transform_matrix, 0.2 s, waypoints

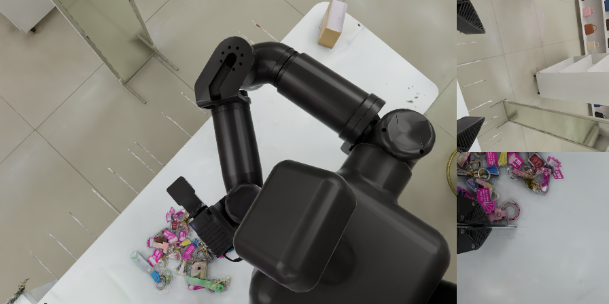R 165 63 70, -1 -7 -100, -21 -97 7, 3. L 374 438 252, 75 -31 -58, -39 -92 -1, 103. Camera 161 29 1007, 10 -13 -99, -81 -59 0
right matrix: 0.977 -0.213 -0.011 0.165 -0.213 -0.975 -0.070 0.063 0.004 0.071 -0.997 0.070; gripper: 0.003
left matrix: 0.529 -0.395 0.751 0.374 -0.241 -0.919 -0.313 0.438 0.813 -0.015 -0.581 0.252; gripper: 0.103

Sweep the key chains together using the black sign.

right matrix: 0.975 -0.221 -0.001 0.165 -0.221 -0.975 -0.020 0.073 0.003 0.020 -1.000 0.071; gripper: 0.000
